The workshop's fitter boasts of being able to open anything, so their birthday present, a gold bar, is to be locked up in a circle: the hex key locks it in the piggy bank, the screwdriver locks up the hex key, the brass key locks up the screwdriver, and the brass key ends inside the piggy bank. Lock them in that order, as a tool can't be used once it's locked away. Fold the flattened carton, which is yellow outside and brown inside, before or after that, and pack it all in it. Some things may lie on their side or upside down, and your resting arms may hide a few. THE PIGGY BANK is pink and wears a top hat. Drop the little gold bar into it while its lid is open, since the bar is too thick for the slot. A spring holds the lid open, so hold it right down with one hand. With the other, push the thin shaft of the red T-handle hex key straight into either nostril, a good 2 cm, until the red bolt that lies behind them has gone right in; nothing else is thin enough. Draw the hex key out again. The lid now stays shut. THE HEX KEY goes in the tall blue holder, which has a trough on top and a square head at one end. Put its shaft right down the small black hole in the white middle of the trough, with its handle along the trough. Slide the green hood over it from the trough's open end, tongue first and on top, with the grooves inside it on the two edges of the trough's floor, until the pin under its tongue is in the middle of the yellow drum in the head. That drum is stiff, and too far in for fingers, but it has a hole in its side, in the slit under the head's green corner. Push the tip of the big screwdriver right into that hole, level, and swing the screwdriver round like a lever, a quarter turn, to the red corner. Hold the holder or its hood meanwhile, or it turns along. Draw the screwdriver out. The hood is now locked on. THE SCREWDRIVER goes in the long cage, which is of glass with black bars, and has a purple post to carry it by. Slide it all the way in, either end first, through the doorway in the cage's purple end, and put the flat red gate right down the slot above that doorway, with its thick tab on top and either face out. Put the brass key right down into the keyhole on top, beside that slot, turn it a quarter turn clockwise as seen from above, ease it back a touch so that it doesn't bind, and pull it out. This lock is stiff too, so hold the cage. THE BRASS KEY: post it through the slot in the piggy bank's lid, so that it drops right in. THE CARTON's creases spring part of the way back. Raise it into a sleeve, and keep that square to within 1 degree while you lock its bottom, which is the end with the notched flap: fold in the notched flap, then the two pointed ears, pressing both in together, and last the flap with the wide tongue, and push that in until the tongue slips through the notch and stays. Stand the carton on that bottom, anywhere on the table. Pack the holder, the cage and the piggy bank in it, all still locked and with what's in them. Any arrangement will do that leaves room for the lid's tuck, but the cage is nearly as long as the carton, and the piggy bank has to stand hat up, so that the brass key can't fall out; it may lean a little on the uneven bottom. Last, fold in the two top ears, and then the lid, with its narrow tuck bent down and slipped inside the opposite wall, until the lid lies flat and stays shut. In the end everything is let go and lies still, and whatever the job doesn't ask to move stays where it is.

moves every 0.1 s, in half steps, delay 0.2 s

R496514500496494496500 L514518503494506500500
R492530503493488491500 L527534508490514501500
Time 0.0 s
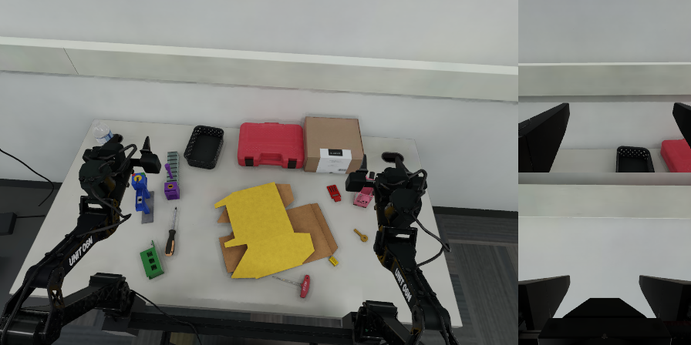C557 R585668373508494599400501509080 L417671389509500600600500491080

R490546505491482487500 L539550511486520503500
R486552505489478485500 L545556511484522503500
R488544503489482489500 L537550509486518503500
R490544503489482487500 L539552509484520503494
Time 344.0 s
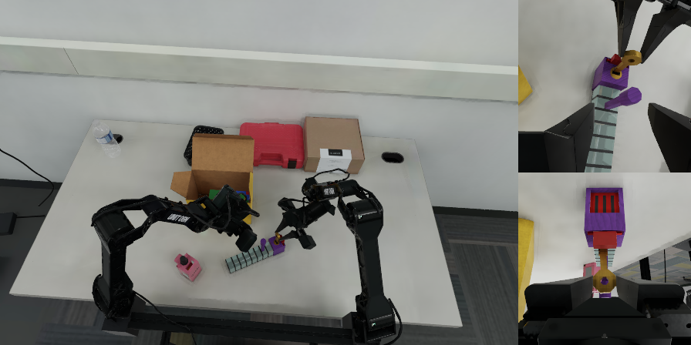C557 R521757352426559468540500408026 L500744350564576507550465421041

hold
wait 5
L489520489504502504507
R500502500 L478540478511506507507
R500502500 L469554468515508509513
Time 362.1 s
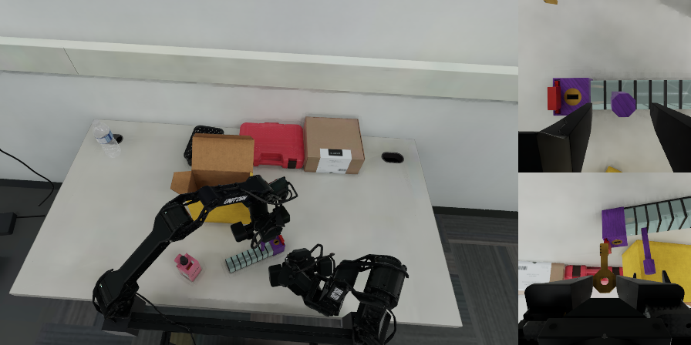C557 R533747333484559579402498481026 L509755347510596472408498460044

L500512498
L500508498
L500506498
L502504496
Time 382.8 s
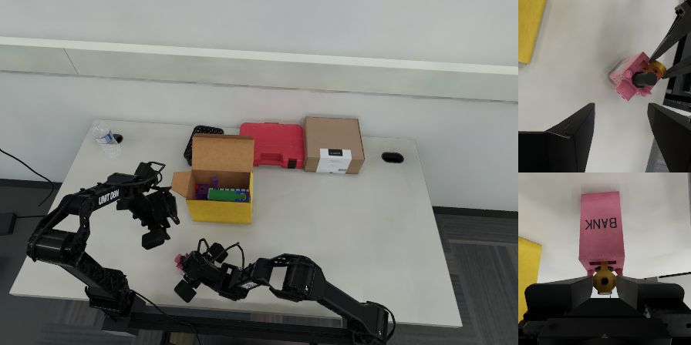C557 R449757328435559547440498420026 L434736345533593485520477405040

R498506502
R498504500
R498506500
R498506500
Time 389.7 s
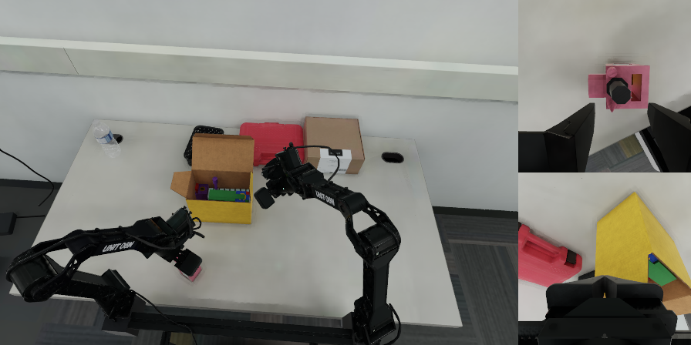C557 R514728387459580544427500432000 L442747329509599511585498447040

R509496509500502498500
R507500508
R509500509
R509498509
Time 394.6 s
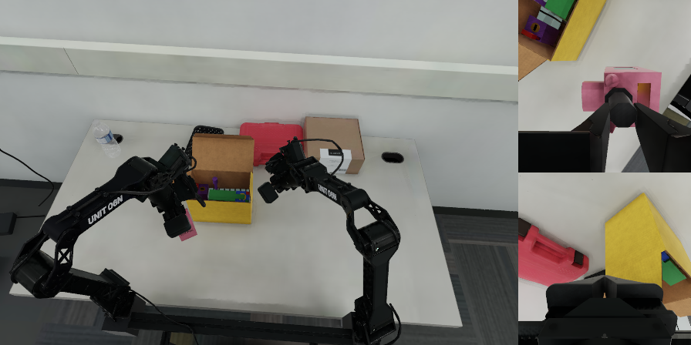C557 R517727389461581544426501432000 L447705353511599509538504408018

L513490567506524502490
L509496569506524502490
L512500575504526502490
L508498548504516502490
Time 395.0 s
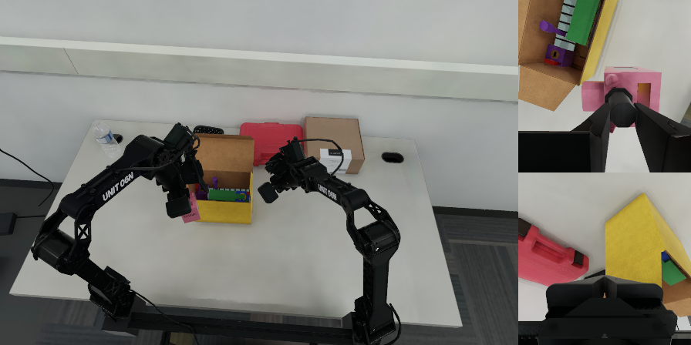C557 R517727389461581544426501432000 L450704367512599510522507403018

L505502544504516502490
L504504550504518502490
L502504554504518502490
L503502542504514502490
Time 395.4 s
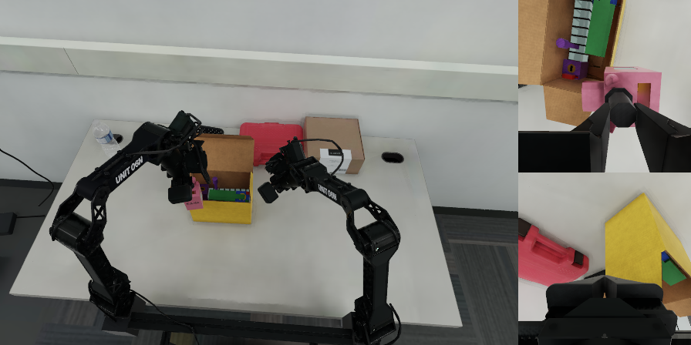C557 R517727389461581544426501432000 L451705375512599510511509401018

L502500528504508500490
L502500524504508500490
L502502524502508500490
L502502522502508500490
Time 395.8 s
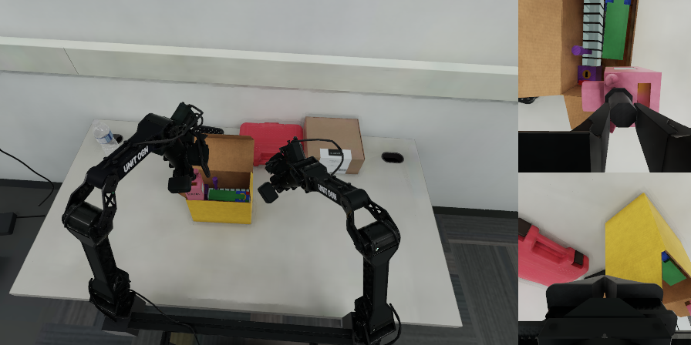C557 R517727389461581544426501432000 L452706382512599510503510401018

L499500516
L501500514502504500490
L501500514
L501500514502506500490
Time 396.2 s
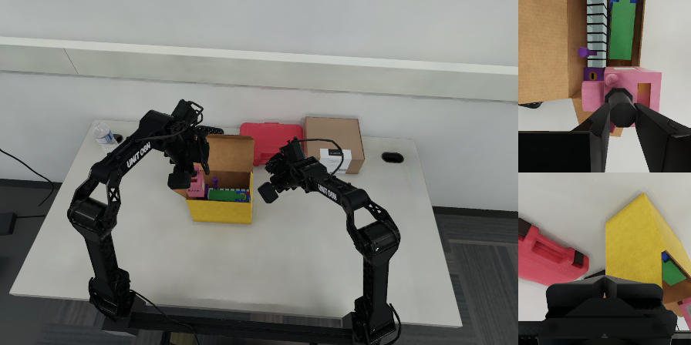C557 R517727389461581544426501432000 L451707385513599510500511401018

L501498510
L501498508
L500498506
L500498504
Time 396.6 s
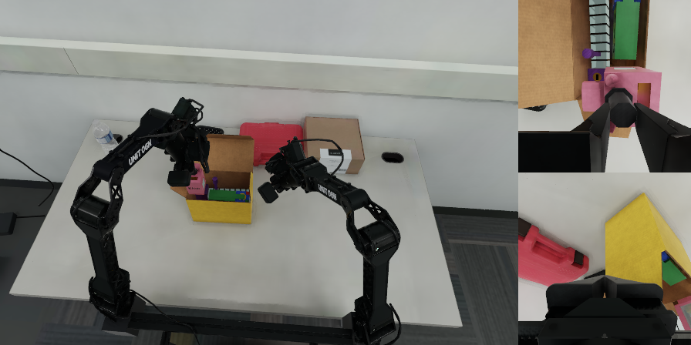C557 R517727389461581544426501432000 L451707387513599511497511401018

hold
hold
hold
L500510502
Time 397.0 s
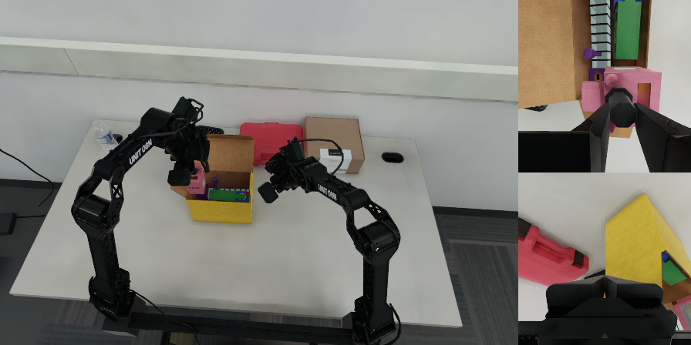C557 R517727389461581544426501432000 L451707387513599511497511401018

L500520502
L500534502
L502542504
L500548504498502500490
L500550504
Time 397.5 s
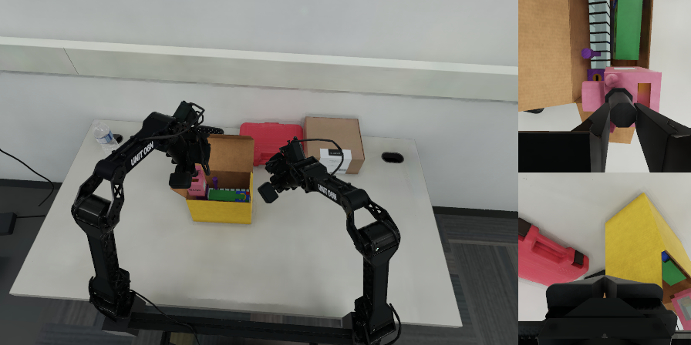C557 R517727389461581544426501432000 L452714387513599511497511401018

L500554506496500500490
L502556506494500500490
L502556506492500501490
L500558504492500501490
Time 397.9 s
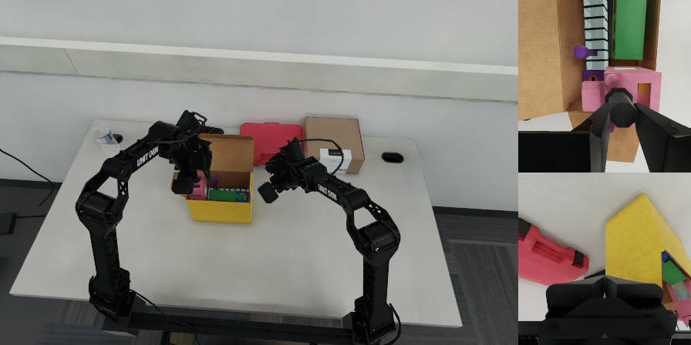C557 R517727389461581544426501432000 L451724388513599508497508400018

L500556504492500501490
L500554504494500500490
L500550506496500498490
L500550502496500500490
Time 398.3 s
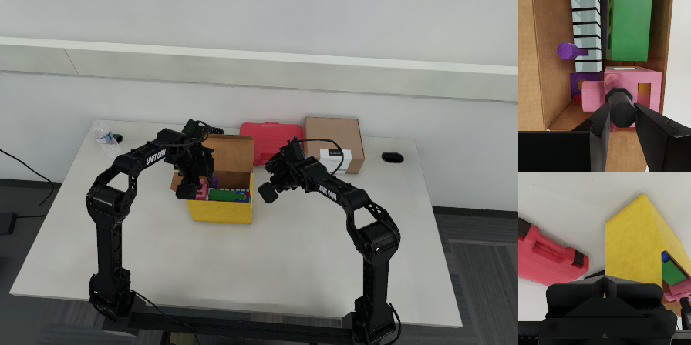C557 R517727389461581544426501432000 L452736389512599502497502400018

L500530502
L500526500
L500526502
L500524502498500498490
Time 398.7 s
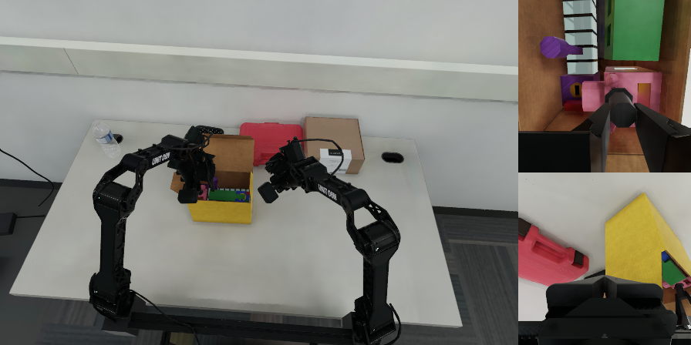C557 R517727389461581544426501432000 L451743389512599500497501400018

L500518502
L500516502
L500512502
L500510502
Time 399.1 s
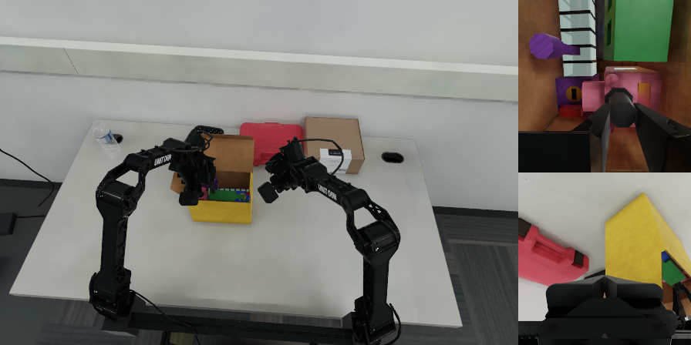C557 R517727389461581544426501432000 L451748389513599499497500400018

L500510500
L500510500
L500510500
L500510502
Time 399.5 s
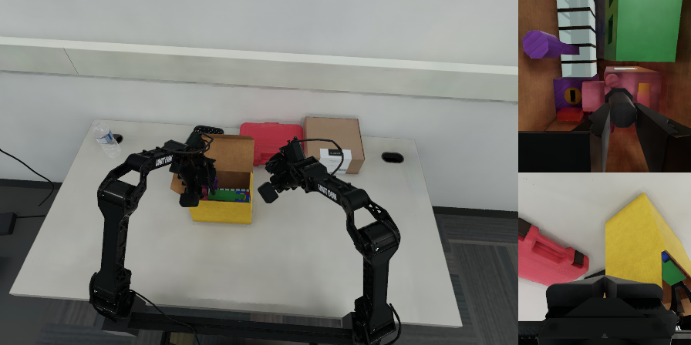C557 R517727389461581544426501432000 L451750389513599499497500400018

L500506502
L500504502
hold
hold
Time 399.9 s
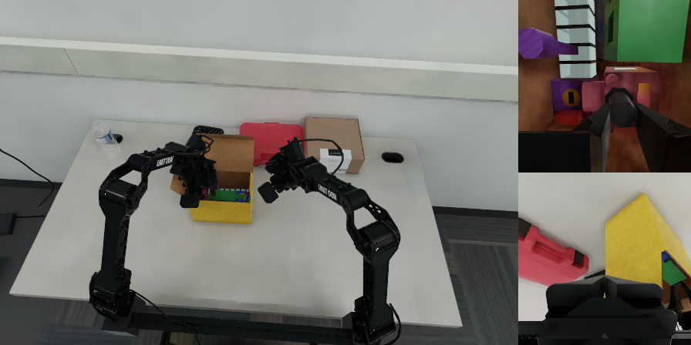C557 R517727389461581544426501432000 L451751389513599499497500400018

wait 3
L500500500500500500514
L502500500500500500512
L500500500500500500510
hold
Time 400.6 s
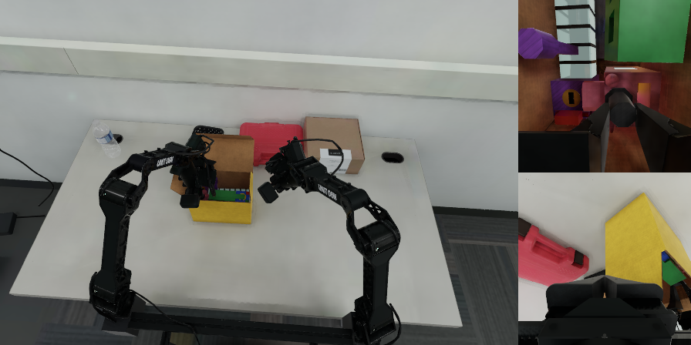C557 R517727389461581544426501432000 L452751389513599499497500400028

hold
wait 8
L498494500
L498488498
L498474498
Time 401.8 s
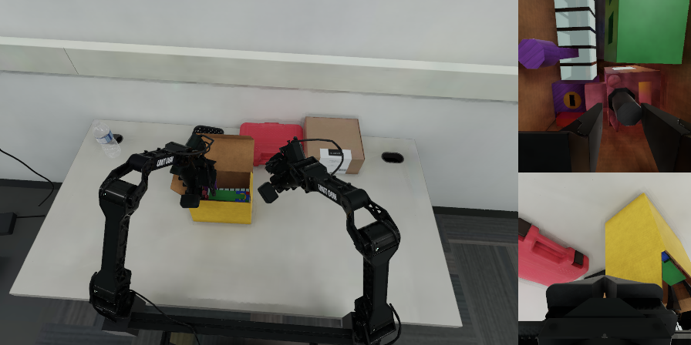C557 R517727389461581544426501432000 L452751389513599499497500400028

L496464500
L498452498
L498442498
L488434499500496496488
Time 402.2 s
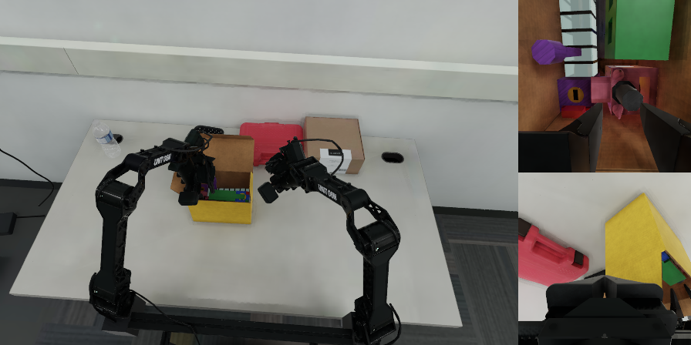C557 R517727389461581544426501432000 L451744389513599500497500400028

L476434498500494494489
L482458499502496494493
R498502500 L468470501501492490482
R496502502 L450472502499488484482
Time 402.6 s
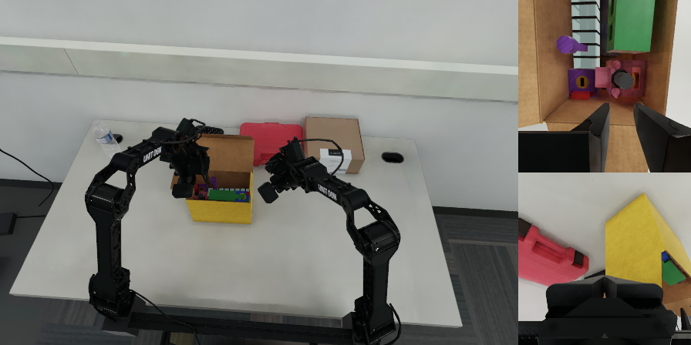C557 R517727389461581544426501432000 L448732389516599500500500400018

L452476504499488486493
R482500501 L452488506501488486500
R468504501 L442496505501486484500
R464504501 L438498507501486484500
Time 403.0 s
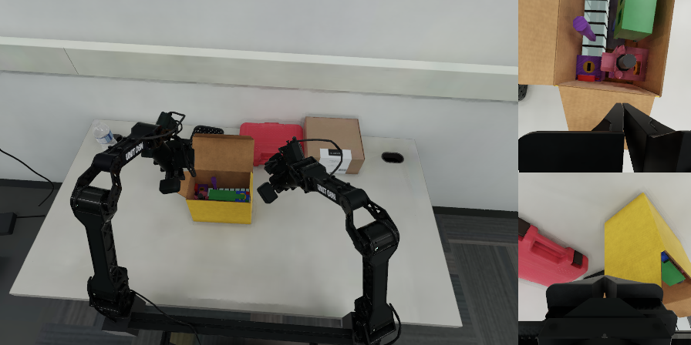C557 R514728389461581543427501432000 L438728390527596503510500400000

R456506503 L442506509501488484500
R450506506 L450516508499488484500
R458506501 L460516505499490488500
R476504500 L478526502499494492500
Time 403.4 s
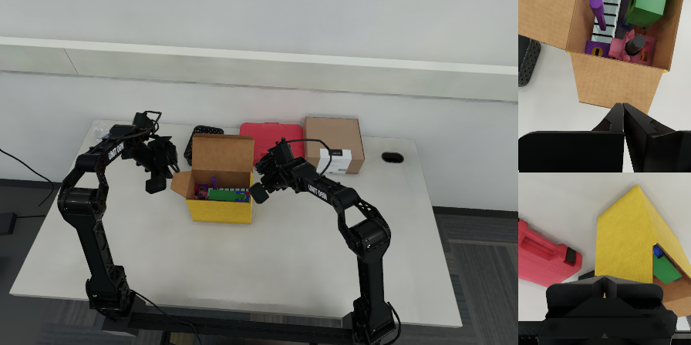C557 R506729390461581543427501432000 L427729392537593506518499402000

R486502501 L490530503
R488502501 L492532503500498496500
R492502501 L496520500
L502514500
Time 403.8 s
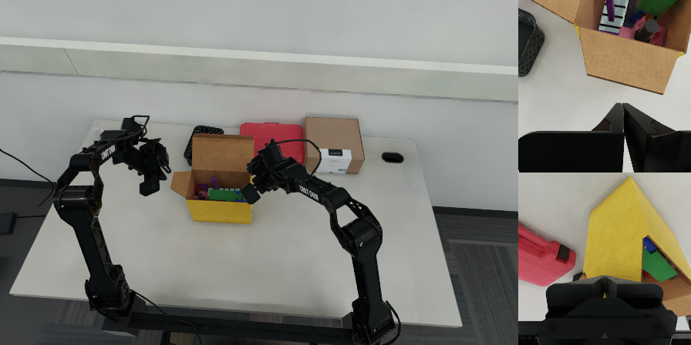C557 R502730390461581543427501432000 L424734393540591507521498402000

L506514500
L506516498
L504514500
L504514500
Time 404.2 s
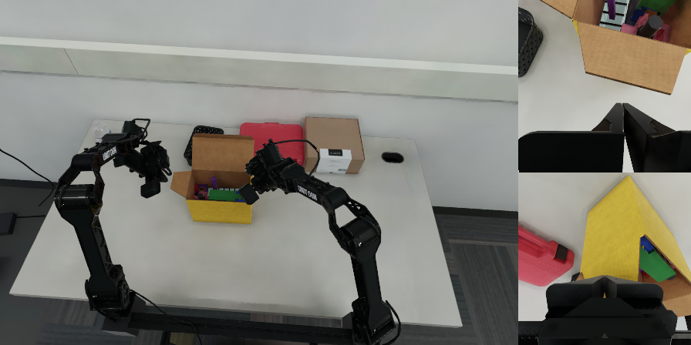C557 R502730390461581543427501432000 L425737393541591507521499402000

L506510500
L506508498
L506508498
L504508498
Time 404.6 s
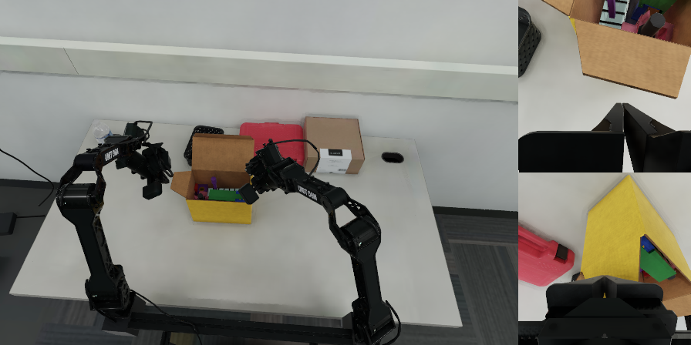C557 R502730390461581543427501432000 L425738393541591507521499402000

L502504498
hold
hold
hold
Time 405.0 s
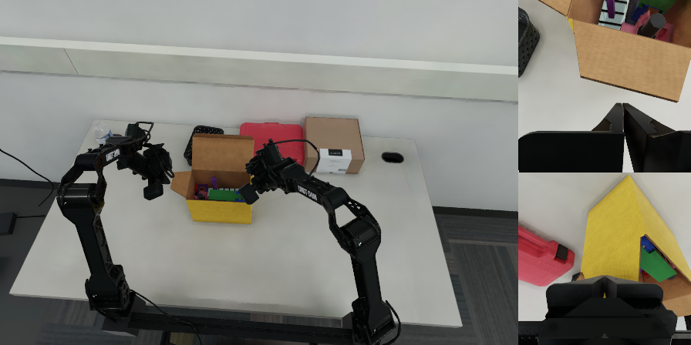C557 R502730390461581543427501432000 L426739392541591507521498402000

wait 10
L510492499
L516486501
L530476500
L534474499
L540472499
L544474499
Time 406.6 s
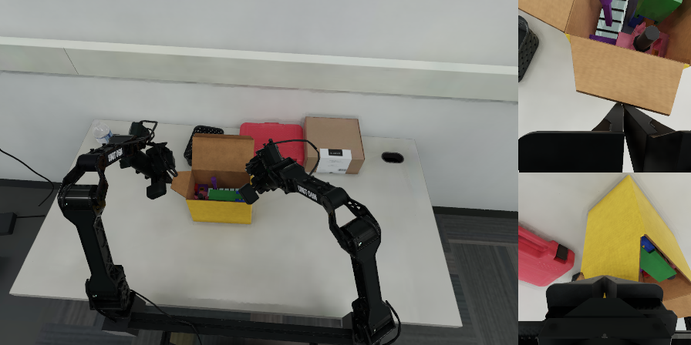C557 R502730390461581543427501432000 L431736392540591507521498402000

R492498501500500502500 L546478498500498500500
R486502499 L546482498
R476502502 L546492498
R466506503 L548498498
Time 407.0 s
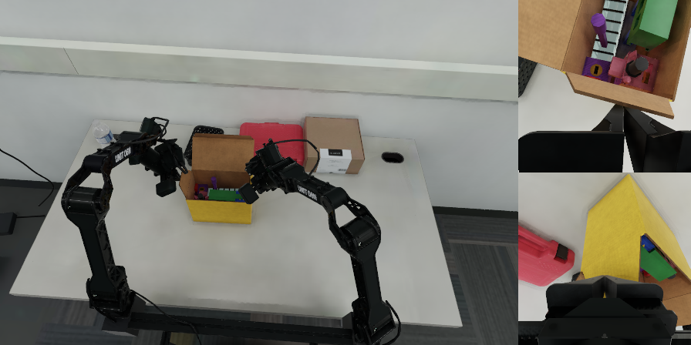C557 R500730390461581543427501432000 L441731392540591507522498402000

R458512501 L548508500
R456518501500500502500 L544518501
R462524501 L538526499500500498500
R468528503 L532532499
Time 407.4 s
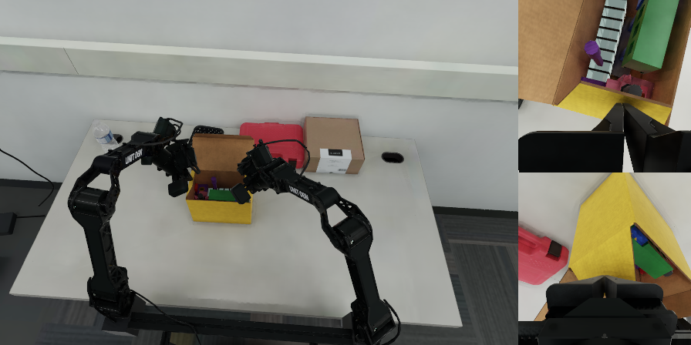C557 R494732390461581544427501432000 L449733392540592508522499402000

R486518501 L512522501
R502506500 L496508500
R524488498 L474484500
R538468497 L464468501
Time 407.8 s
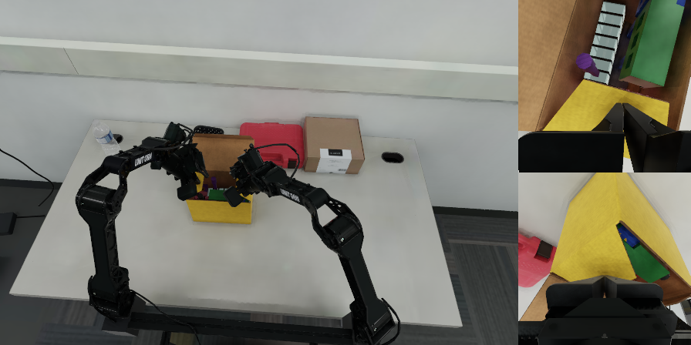C557 R490736390460581544426501432000 L452737392540591508523498403000

R538466497 L462464501
R532472497 L470470502
R516486499 L484482501
R508492499 L494490500
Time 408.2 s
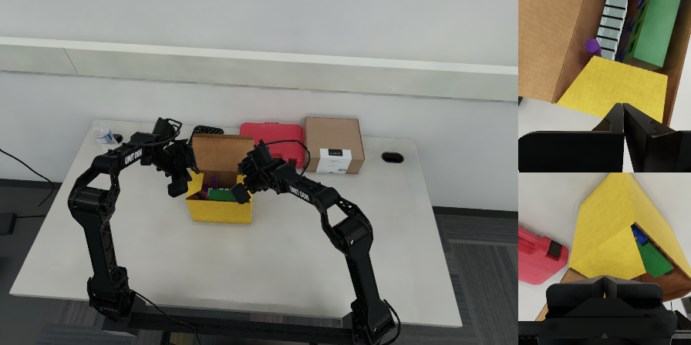C557 R497730391460581544426500433000 L445731392540591507523498403000

R504502498
hold
hold
hold
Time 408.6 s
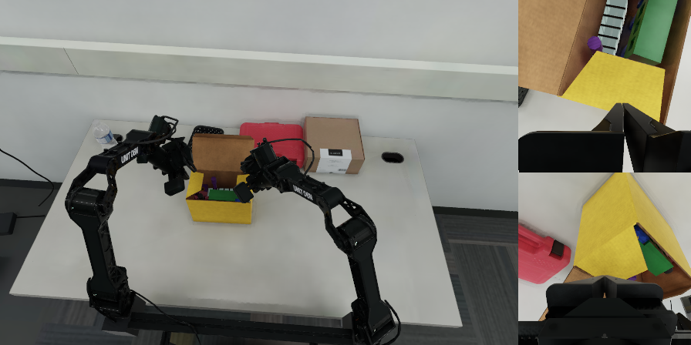C557 R498729390460581544426500433000 L444730392540591507522498403000

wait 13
R511494493501504508500 L511496485501504508514
R523490488501506514500 L520492470501506516512
R528486498504504522500 L535486455502512522534
R527490506506500524500 L540484447504512526526
R519492509505500518500 L529488460504510520516
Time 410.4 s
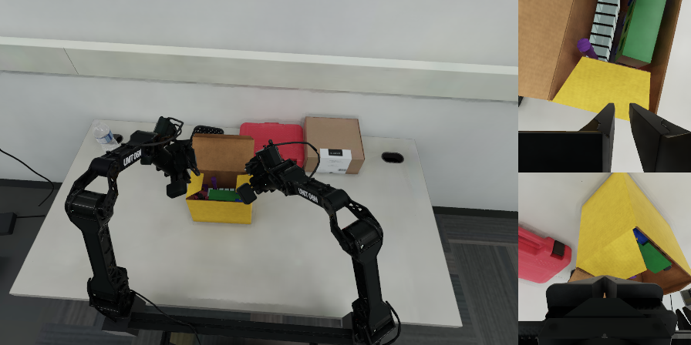C557 R501727389455577546425495434000 L447728387532594506518501402021

R512500525507492515500 L529490460502510520528
R507504544511484517500 L534484453502510524526
R509504543511486515500 L535486455504510522516
R510506549515484513500 L531484457504510522506
